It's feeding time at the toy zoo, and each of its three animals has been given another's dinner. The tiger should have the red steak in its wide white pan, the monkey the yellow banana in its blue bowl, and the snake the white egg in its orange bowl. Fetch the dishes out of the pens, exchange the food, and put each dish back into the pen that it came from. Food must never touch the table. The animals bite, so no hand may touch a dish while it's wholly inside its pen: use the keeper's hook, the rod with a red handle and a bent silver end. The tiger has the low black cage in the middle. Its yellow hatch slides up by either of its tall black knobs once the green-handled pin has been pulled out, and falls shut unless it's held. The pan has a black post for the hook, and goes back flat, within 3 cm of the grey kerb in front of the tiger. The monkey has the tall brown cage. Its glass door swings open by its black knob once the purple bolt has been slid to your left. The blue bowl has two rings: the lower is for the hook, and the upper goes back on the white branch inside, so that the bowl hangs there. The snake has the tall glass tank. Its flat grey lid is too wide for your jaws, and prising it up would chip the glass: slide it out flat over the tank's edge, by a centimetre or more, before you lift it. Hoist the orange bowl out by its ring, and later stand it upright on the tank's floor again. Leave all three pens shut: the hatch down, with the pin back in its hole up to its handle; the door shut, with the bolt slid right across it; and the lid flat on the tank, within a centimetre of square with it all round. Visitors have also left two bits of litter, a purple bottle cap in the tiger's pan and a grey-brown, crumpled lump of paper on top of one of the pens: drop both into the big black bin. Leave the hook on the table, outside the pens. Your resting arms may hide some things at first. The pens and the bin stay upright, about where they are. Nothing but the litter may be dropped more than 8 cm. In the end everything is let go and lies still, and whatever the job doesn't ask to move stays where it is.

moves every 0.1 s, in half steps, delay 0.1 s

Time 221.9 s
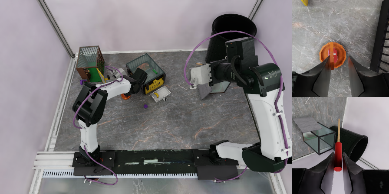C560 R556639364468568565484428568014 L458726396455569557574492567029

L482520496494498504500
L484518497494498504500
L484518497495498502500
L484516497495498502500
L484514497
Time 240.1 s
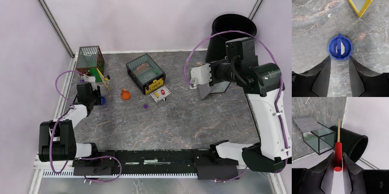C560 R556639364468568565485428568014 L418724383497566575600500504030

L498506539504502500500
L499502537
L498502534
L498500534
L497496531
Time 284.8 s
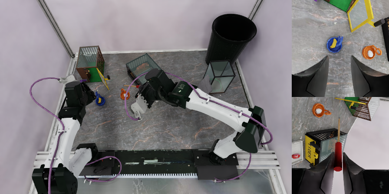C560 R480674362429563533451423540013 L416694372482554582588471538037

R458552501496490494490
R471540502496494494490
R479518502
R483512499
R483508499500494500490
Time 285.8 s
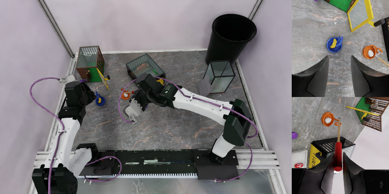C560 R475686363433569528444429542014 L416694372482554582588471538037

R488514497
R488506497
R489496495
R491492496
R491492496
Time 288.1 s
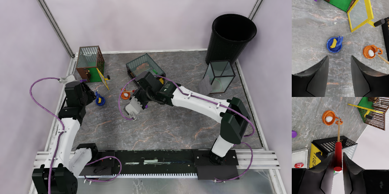C560 R476687366434570528444430544014 L416694372482554582588471538037

R505502504
R505502504
R505496504502502501490
R505490504
R508478501505502504490
R508468501506502507490
R508468501506502507490
R508468501506502507490
R508468501506502507490
R508470501506502507490
R508474501504502506490
R505486502
R505498504
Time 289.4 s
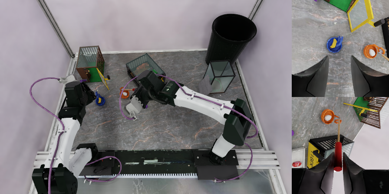C560 R477683366432567530446427542013 L416694372482554582588471538037

R502508505
R502508505
R502508505
R501508503
R499508502
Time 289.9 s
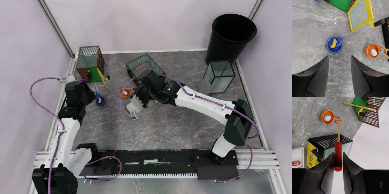C560 R477682366432567530447427542013 L416694372482554582588471538037

R500508500
R499508502
R499508502
R497504501
R499504502
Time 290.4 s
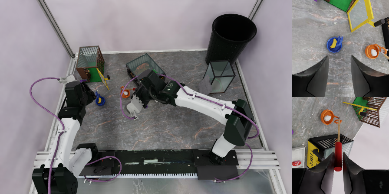C560 R477683366432567530447427542013 L416694372482554582588471538037

R499504502
R500504500
R500504500
R500504500
R500504500
R500504500
R500504500
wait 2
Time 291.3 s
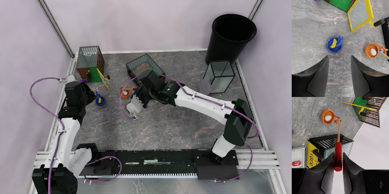C560 R477683366432567530447427543013 L416694372482554582588471538037

hold
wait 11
R506494496500500496490
R512486492497500492490
R513468490495500491490
R513448490495500491490
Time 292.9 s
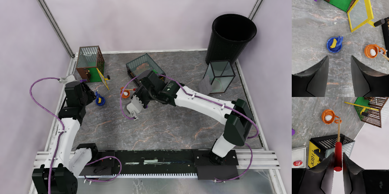C560 R478684365434569529445429544013 L416694372482554582588471538037

R508422493496498494490
R508416493496500494490
R510414492495500491490
R515414491495500491490
R516442488493500490490
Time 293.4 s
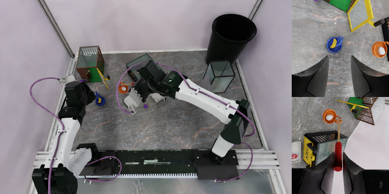C560 R477669366434569529445429544013 L416694372482554582588471538037

R530444492495506491490
R543444497496514489490
R538456499497514492490
R555452499500518496490
R577460490500522496490
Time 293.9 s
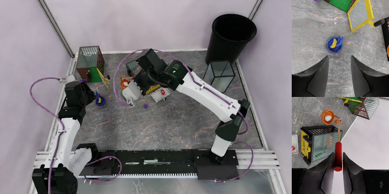C560 R479657366436570532446430546013 L416694372482554582588471538037

R582458488500522496490
R600448483502526496490
R609450481502528496490
R596460482502524496490
R601474484501524494490
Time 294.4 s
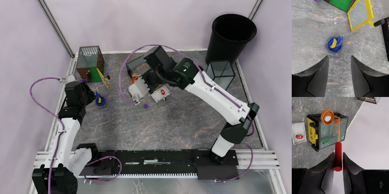C560 R493652366443571540452431554013 L416694372482554582588471538037

R604486488499522493490
R596492491498520490490
R603486491499522493490
R603478489501522494490
R600480488500520496490
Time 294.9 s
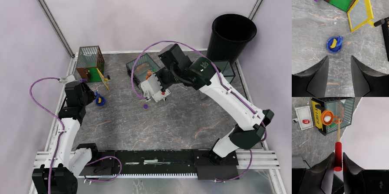C560 R508650366450573547457433560013 L416694372482554582588471538037

R604480488501520494490
R606480488501520494490
R597486489501518494490
R600484488501516494490
R599480485501514494490
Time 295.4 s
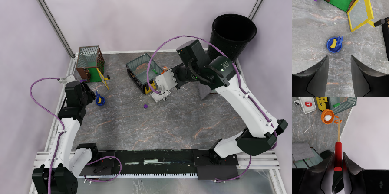C560 R524647367457573553465432565013 L416694372482554582588471538037

R584482483501510494490
R583472482504508495490 L508502501499496502500
R579462481505508498490 L516502503498494504500
R576456482506506501490 L518502504498492505500
R577452484508508501490 L537500506497492507500
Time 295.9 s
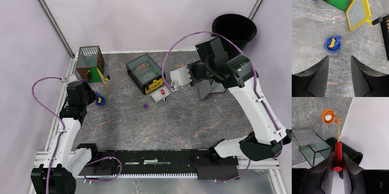C560 R542643369466573559474432569013 L419695372483554582589473536037

R574454487510508502490 L553496508499492508500
R569462487509508500490 L566490510499494508500
R563468491509506500490 L566488510499492508500
R554472491507504499490 L559488509498490510500
R552472492509502500490 L564488509500492511500
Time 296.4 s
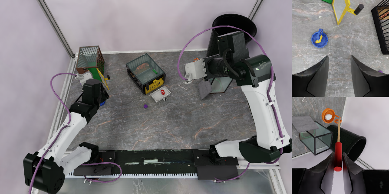C560 R555639370472570565482429569013 L433695374485555582592477532037

R535474490507498499490 L541492505500492509500
R534474489507498499490 L541492505500492509500
R534476489507498499490 L546492505500492511500
R543476493507502499490 L564490509497496512500
R533480491507500499490 L550494505498496510500
